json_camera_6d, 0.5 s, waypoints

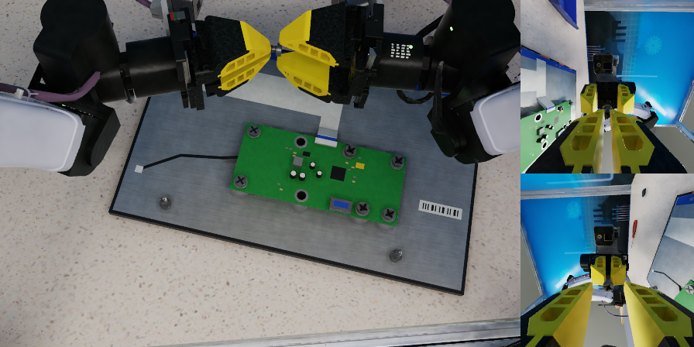R 30 -128 637, -99 -10 1, -3 38 92, 40. L -1 -128 636, 98 -18 11, 3 -39 -92, 7. Camera 711, 2 -37 -93
{"right": {"position": [0.030, -0.128, 0.637], "rotation": [0.097, -0.918, 0.385, -0.032, 0.384, 0.923], "gripper": 0.040}, "left": {"position": [-0.001, -0.128, 0.636], "rotation": [-0.205, -0.902, 0.381, 0.027, -0.394, -0.919], "gripper": 0.007}}

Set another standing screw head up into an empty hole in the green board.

{"right": {"position": [0.030, -0.127, 0.637], "rotation": [0.097, -0.918, 0.385, -0.032, 0.384, 0.923], "gripper": 0.000}, "left": {"position": [-0.001, -0.129, 0.634], "rotation": [-0.208, -0.901, 0.380, 0.027, -0.394, -0.919], "gripper": 0.000}}
